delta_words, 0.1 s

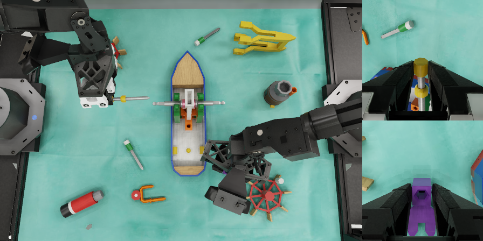R 112 660 -3, -9 96 -25, -93 1 36, 17. L -166 540 155, -2 92 -39, -6 39 92, 13. Camera 687, -1 98 19, 100 1 0

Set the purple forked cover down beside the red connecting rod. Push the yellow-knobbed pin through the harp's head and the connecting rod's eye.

R down 7 tipaway 0 close 15 L right 0 close 13
